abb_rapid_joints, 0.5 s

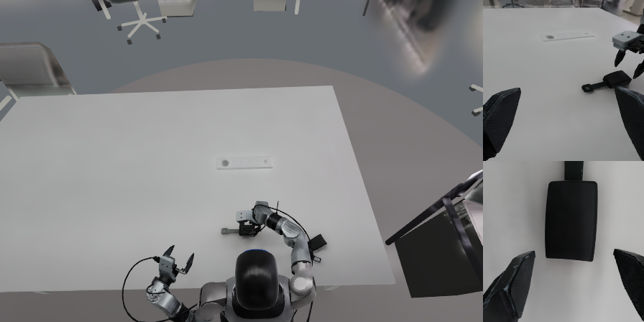R joints -84 -14 82 40 31 43 60, 304 3 47, -13 20 -97, 99 -1 -14, 70. L joints 16 19 74 -38 -20 47 -84, 166 281 187, 89 -38 -24, -38 -92 6, 82. Camera -91 28 1240, 53 2 -85, -1 -100 -3
T_ROB_R: MoveAbsJ [-84.4,-14.0,81.8,40.1,31.4,43.5,60.4], vmax, fine, tool0;
T_ROB_R: g_MoveTo 69.5;
T_ROB_L: MoveAbsJ [16.3,19.2,73.9,-38.0,-20.4,46.8,-84.2], vmax, fine, tool0;
T_ROB_L: g_MoveTo 82.2;

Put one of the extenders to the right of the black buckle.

T_ROB_R: MoveAbsJ [-88.3,-31.9,87.4,5.7,26.6,39.0,60.3], vmax, fine, tool0;
T_ROB_R: g_MoveTo 74.9;
